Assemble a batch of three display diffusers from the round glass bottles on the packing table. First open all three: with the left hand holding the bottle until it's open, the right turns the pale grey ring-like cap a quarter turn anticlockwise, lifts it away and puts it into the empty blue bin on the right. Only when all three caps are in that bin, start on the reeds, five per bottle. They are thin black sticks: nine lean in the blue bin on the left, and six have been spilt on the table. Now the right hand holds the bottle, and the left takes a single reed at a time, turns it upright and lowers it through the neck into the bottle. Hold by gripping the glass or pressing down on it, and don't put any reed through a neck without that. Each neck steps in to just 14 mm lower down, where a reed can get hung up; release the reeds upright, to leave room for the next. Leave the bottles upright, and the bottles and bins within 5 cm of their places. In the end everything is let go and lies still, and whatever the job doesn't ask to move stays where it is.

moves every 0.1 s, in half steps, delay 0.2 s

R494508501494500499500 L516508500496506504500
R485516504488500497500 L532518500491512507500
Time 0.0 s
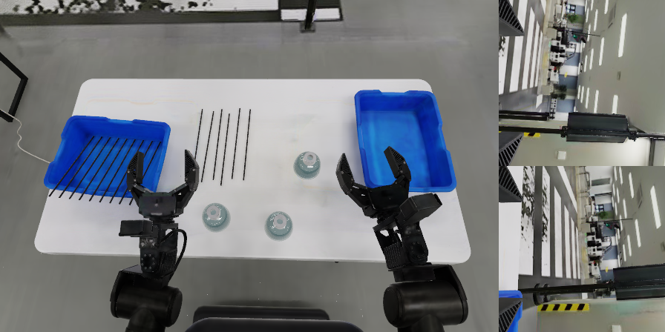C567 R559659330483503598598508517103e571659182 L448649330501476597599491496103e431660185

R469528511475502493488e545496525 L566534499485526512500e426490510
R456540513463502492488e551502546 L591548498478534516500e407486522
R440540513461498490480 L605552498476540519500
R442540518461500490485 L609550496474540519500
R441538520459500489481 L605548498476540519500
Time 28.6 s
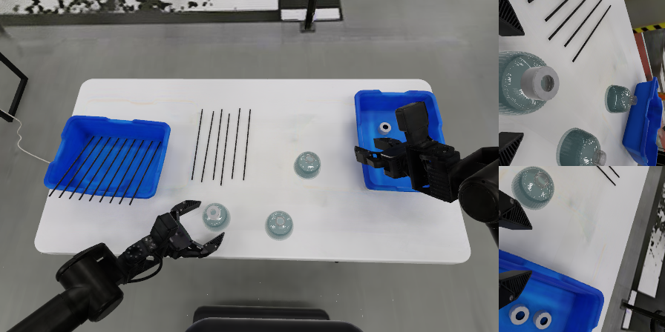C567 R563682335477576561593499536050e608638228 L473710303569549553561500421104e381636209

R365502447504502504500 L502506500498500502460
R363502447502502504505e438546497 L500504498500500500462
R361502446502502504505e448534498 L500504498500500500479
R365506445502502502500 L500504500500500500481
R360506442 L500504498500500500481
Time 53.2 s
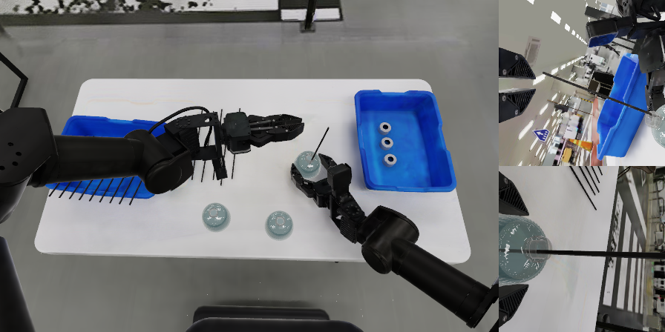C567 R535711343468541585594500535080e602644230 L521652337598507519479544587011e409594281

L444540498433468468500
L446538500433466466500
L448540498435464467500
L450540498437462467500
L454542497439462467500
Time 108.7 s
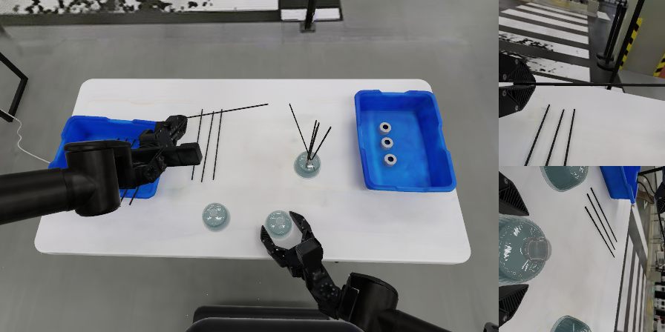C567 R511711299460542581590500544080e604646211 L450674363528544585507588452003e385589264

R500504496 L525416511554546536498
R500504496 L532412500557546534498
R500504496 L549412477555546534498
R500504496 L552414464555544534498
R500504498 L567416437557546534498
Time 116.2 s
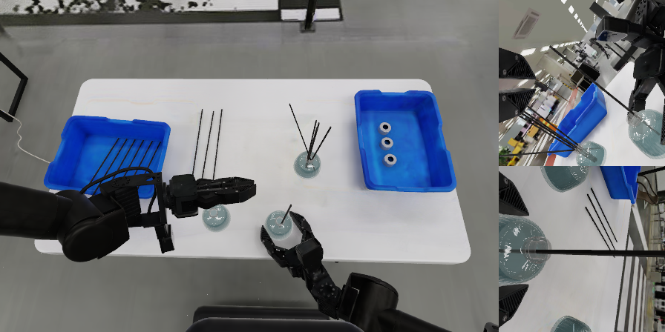C567 R511711299460542581590500544080e604646211 L495656305596521520471568567011e393573268

L462536548438460481500
L465538546440456479505
L465538544440454479505
L467540541442450479500
L469538541446448482500
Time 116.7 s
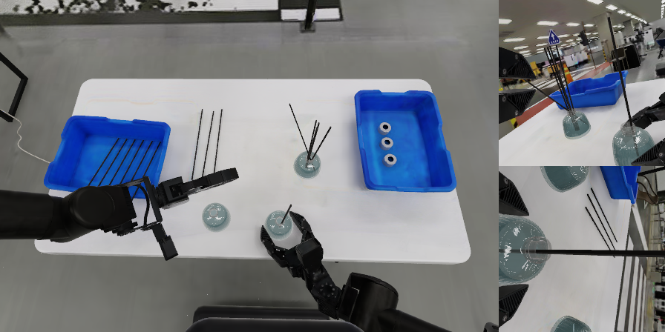C567 R511711299460542581590500544080e604646211 L485667316587524543472596504015e387580264

L474536531446448480500
L477532530450446480500
L477532528452444483500
L481532524452442483500
L486526521456444483500
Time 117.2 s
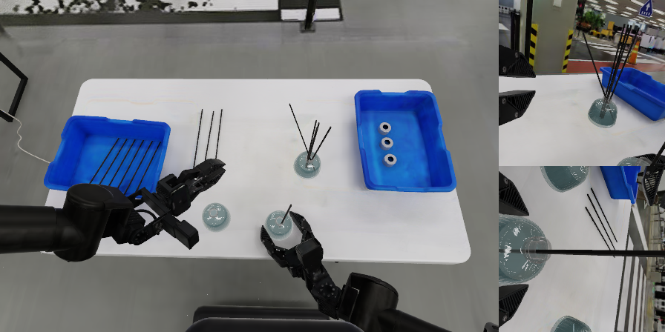C567 R511711299460542581590500544080e604646211 L476678326563539567500586449016e383588261

L490522519460446483500
L492520517461448486500
L494518517463450488500
L492516519465450488500
L490516519465450488500
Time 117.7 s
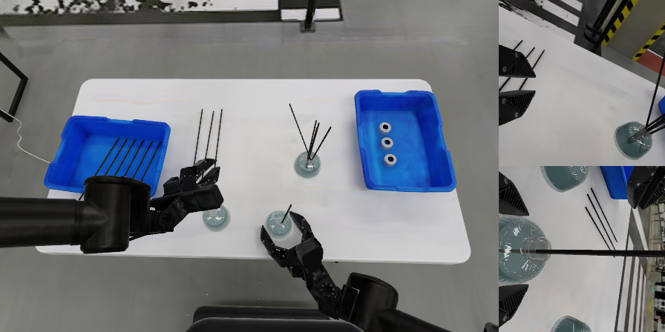C567 R511711299460542581590500544080e604646211 L471686330532562571543558430016e387592265

L490518517463446490500
L490518519463444490500
L492518517461442488500
L490522515459438485500
L492524515457438485500
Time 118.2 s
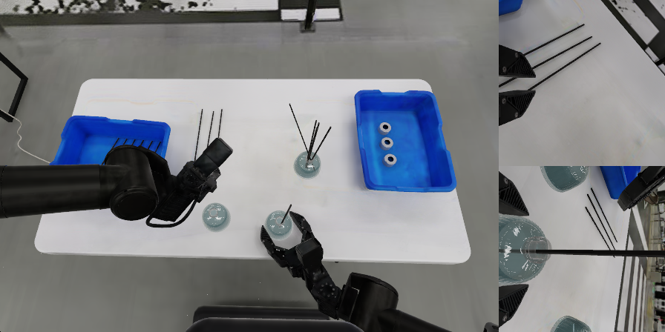C567 R511711299460542581590500544080e604646211 L467693331507584553580527446016e396594273

L492530513455438485500
L494542515463446488500
L494552513469456489500
L495544508481474494500
L497528510494490497500
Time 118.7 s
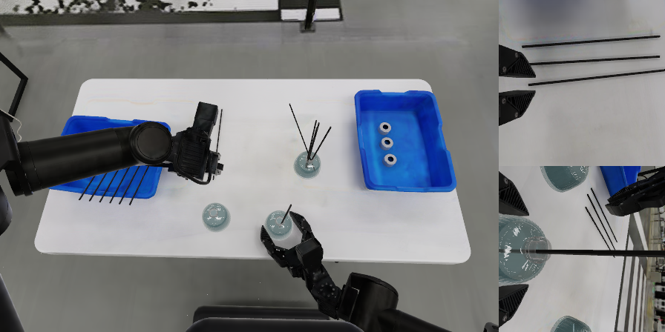C567 R511711299460542581590500544080e604646211 L467703332501598520599502487016e404597279

L504512504
hold
hold
hold
hold
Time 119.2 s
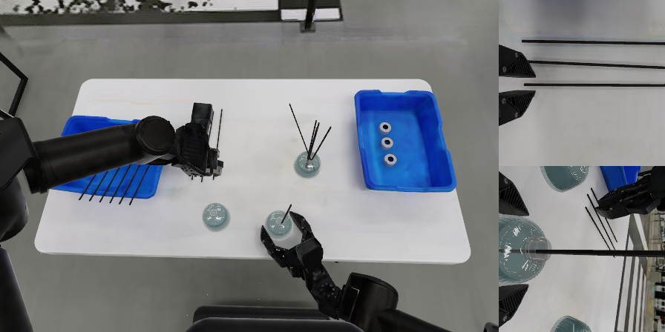C567 R511711299460542581590500544080e604646211 L466707333501599517600500492016e407600280

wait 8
L500506500
L500512500
L500526498
L498538498
L496536496
L496526496
L498516498
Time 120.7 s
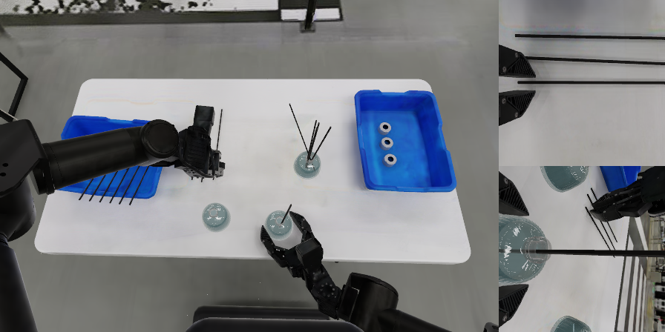C567 R511711299460542581590500544080e604646211 L467712333501598517600500491016e409602281

L498510498
L496506500500500502496
L496506500
L496504498500500500485
L496502498498498500487
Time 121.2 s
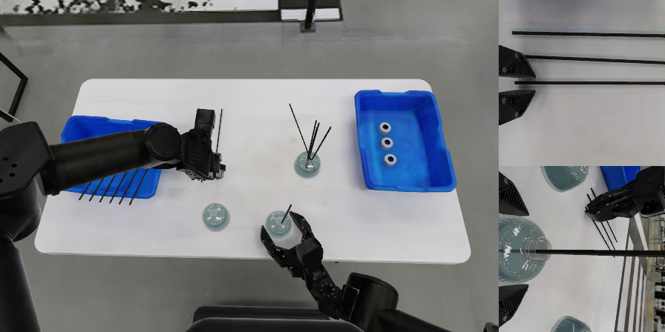C567 R511711299460542581590500544080e604646211 L467714333501598517600500491013e410603281

L498502498498498500493
L498502498
L496484496502504502500
L492468495502506502500
L474434497509524505498
